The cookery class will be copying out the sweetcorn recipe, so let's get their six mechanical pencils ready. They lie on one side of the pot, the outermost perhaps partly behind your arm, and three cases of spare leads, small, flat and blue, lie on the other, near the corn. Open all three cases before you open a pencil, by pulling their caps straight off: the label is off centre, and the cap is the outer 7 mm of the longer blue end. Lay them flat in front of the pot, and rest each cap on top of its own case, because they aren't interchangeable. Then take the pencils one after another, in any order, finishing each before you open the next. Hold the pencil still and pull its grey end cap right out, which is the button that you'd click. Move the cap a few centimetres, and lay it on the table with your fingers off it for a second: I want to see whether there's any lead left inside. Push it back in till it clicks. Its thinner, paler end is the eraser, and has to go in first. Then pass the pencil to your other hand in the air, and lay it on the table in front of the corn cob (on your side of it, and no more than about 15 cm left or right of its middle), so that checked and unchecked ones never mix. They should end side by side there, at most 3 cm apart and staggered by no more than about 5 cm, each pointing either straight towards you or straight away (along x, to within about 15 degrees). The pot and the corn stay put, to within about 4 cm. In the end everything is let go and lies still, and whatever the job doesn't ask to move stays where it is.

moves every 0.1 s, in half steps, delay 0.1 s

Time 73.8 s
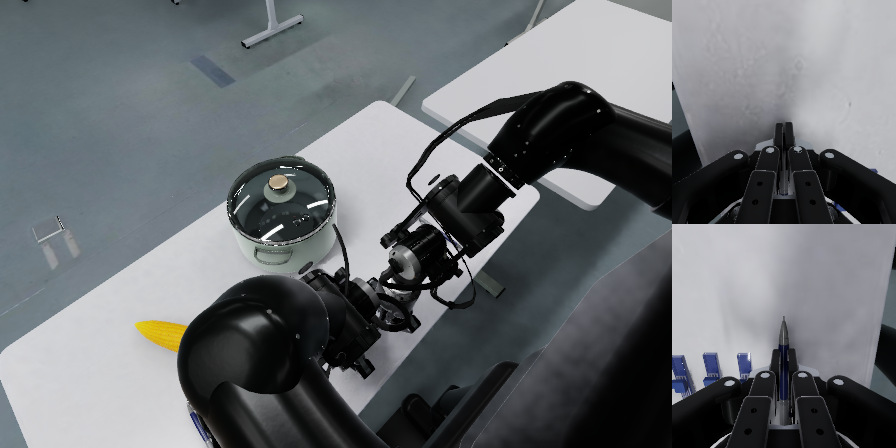C556 R525679309494600495434500576008e565568330 L504680291500600501435499576005e485562265

hold
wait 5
L489500489
L479500479
L469498472
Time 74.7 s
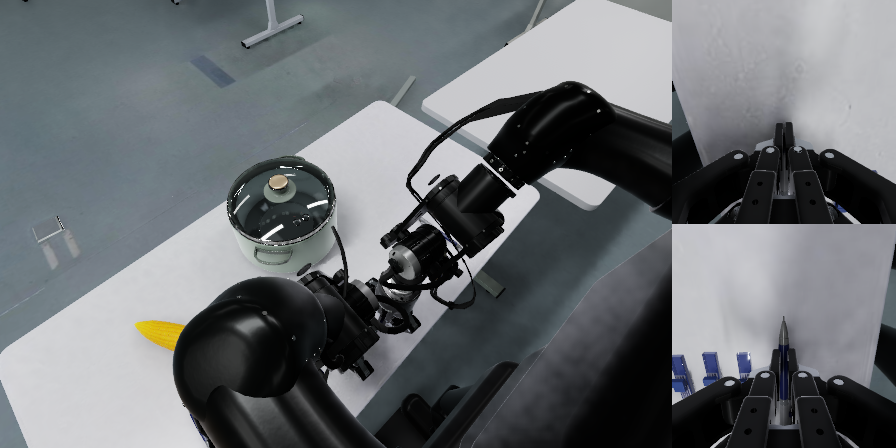C556 R525679309494600495434500575008e565568330 L502680288500600500435500576005e484562263

L466496472
Re491488492 L467498476
Re490486490 L469500483
L479502490
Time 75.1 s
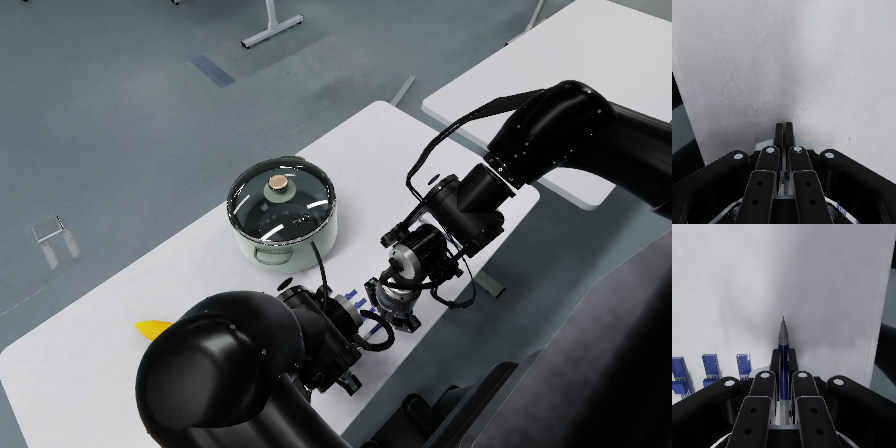C556 R525679309494600495435500576008e565567329 L497680283500600500435500576005e480560261

R499498499503500497492 L486502494
L494502497
R500502497 L496500499
hold
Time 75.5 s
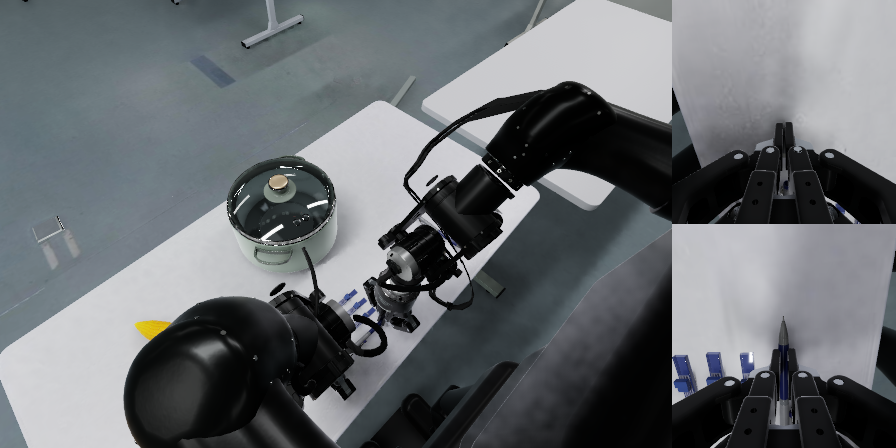C556 R525679309495600496435500576008e564567329 L495680282500600500435500576005e479560260

L496500501
L496500501
L496500501
L496498501500500500517
L497498503500500500517
